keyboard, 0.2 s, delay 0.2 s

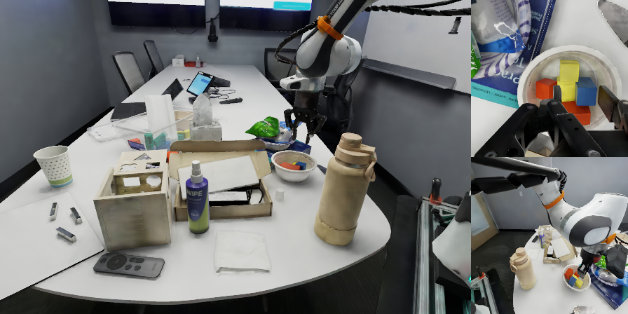R 231 321 791, 0 100 0, 81 0 -58, 44. Camera 449, 1 45 89, 100 -2 0

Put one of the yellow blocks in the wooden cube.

> a2 f30 w1 k1 l1 x1
